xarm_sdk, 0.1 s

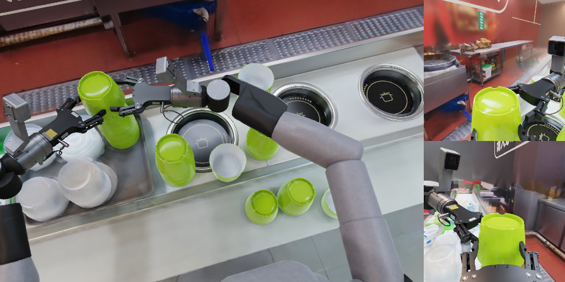R 610 175 362, 30 96 0, 95 -30 3, 70. L 606 250 350, 60 -76 -23, -78 -62 1, 70. Camera 121 76 1047, 39 -12 -91, -30 -96 0
right.set_servo_cartesian([610.1, 175.1, 361.5, 88.5, -88.5, 164.3])
right.set_gripper_position(850)
left.set_servo_cartesian([606.2, 250.0, 350.4, 177.0, -76.5, -48.8])
left.set_gripper_position(850)

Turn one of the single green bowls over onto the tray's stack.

right.set_servo_cartesian([600.9, 186.6, 358.6, 107.6, -89.4, 146.3])
right.set_gripper_position(843)
left.set_servo_cartesian([605.0, 241.1, 350.7, 177.3, -77.0, -50.3])
